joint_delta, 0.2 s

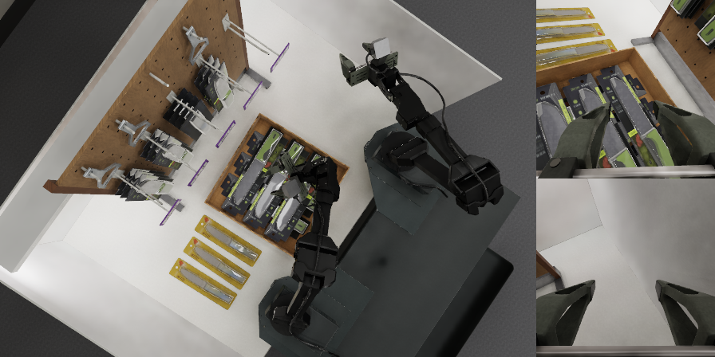R joints -29 -37 60 3 10 3, 288 -433 272, 75 -35 -56, -48 -87 -9, 68. L joints -68 31 5 -135 -87 22, 270 9 157, 52 61 -60, 85 -43 30, 54. Camera 251 54 1436, 3 -4 -100, -82 -57 0

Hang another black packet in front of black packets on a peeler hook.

R500500500500500500501 L510486536396537478501
